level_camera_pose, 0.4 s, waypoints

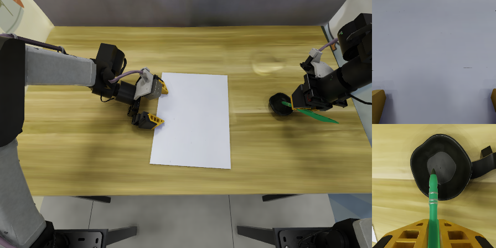R 295 464 268, -28 96 7, 96 28 -3, 7. L -67 525 302, 85 52 -6, -7 1 -100, 94. Camera 539, 1 91 42, 100 -1 0
R574616317472596507596528497007 L483631325585552494493501400094

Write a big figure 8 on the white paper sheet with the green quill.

R574616317472596507596528497000 L480637324582557495495498400094
